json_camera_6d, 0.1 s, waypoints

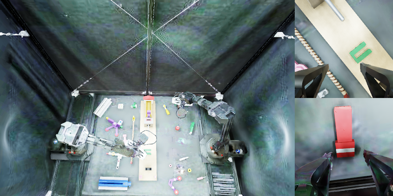R 260 58 1311, -1 39 92, -99 -14 5, 53. L -55 343 1104, 23 20 95, 78 55 -31, 60. Camera 1216, 2 -45 -89
{"right": {"position": [0.260, 0.058, 1.311], "rotation": [-0.152, 0.909, -0.389, -0.988, -0.141, 0.055], "gripper": 0.053}, "left": {"position": [-0.055, 0.343, 1.104], "rotation": [0.586, -0.810, 0.029, 0.776, 0.551, -0.306], "gripper": 0.060}}

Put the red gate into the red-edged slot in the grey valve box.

{"right": {"position": [0.261, 0.066, 1.315], "rotation": [-0.150, 0.903, -0.403, -0.989, -0.134, 0.066], "gripper": 0.052}, "left": {"position": [-0.055, 0.343, 1.104], "rotation": [0.587, -0.809, 0.028, 0.776, 0.552, -0.307], "gripper": 0.060}}
